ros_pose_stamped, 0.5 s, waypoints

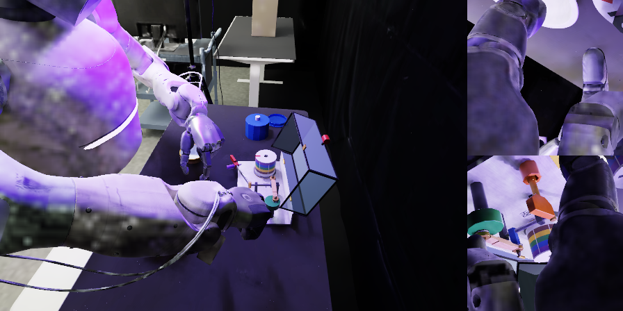R 480 -150 123, -1 28 -96, -93 -36 -9, 78, tips -59 -48 196, -59 -143 202, -27 -77 97, -7 -80 92, 12 -87 82. L 328 4 110, -18 -50 -85, 96 -29 -3, 37, tips -49 69 190, -48 121 196, -27 81 97, -7 82 90, 12 88 79. Camera 516 -567 653, -10 77 -63, 99 13 0
right_pose: {position: {x: 0.4796, y: -0.1496, z: 0.1235}, orientation: {x: -0.819, y: 0.557, z: 0.084, w: 0.111}}
right_gripper: {position: 0.0778}
right_thumb: {thumb_x: -0.0594, thumb_y: -0.0484, thumb_z: 0.1960}
right_index: {index_x: -0.0585, index_y: -0.1433, index_z: 0.2016}
right_middle: {middle_x: -0.0275, middle_y: -0.0774, middle_z: 0.0975}
right_ring: {ring_x: -0.0073, ring_y: -0.0799, ring_z: 0.0923}
right_little: {little_x: 0.0119, little_y: -0.0868, little_z: 0.0819}
left_pose: {position: {x: 0.3282, y: 0.0040, z: 0.1098}, orientation: {x: 0.768, y: 0.578, z: -0.230, w: 0.154}}
left_gripper: {position: 0.0372}
left_thumb: {thumb_x: -0.0491, thumb_y: 0.0691, thumb_z: 0.1902}
left_index: {index_x: -0.0477, index_y: 0.1208, index_z: 0.1963}
left_middle: {middle_x: -0.0266, middle_y: 0.0809, middle_z: 0.0965}
left_ring: {ring_x: -0.0071, ring_y: 0.0821, ring_z: 0.0896}
left_little: {little_x: 0.0121, little_y: 0.0883, little_z: 0.0791}

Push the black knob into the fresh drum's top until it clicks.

right_pose: {position: {x: 0.4792, y: -0.1493, z: 0.1236}, orientation: {x: -0.819, y: 0.556, z: 0.085, w: 0.111}}
right_gripper: {position: 0.0804}
right_thumb: {thumb_x: -0.0592, thumb_y: -0.0488, thumb_z: 0.1961}
right_index: {index_x: -0.0584, index_y: -0.1431, index_z: 0.2017}
left_pose: {position: {x: 0.3630, y: -0.0010, z: 0.0810}, orientation: {x: 0.768, y: 0.578, z: -0.230, w: 0.153}}
left_gripper: {position: 0.0367}
